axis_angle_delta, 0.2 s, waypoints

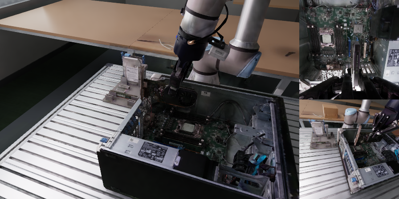R 455 -35 265, 1 -22 -98, 100 0 1, 16. Camera 960 83 604, -76 -28 -59, -35 94 1

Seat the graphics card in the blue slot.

position: 0.4 -0.1 -3.2; rotation: -0.10 0.97 0.20 0.1; gripper: 0.0
